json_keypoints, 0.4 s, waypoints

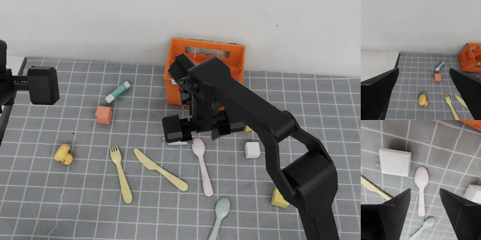R 345 -50 63, -8 -1 -100, 21 -98 -1, 49. L 354 307 307, 77 3 -64, 2 -100 -2, 86. Camera -7 -8 833, 46 2 -89, 4 -100 0
{"right": {"points": [354.3, -48.3, 182.5, 337.7, -16.1, 63.1, 352.3, -83.1, 62.7]}, "left": {"points": [261.5, 303.4, 383.5, 354.9, 253.6, 305.9, 352.8, 359.5, 307.8]}}

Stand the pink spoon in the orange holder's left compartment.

{"right": {"points": [356.4, -42.5, 176.2, 336.2, -11.5, 57.0, 351.2, -78.6, 56.9]}}
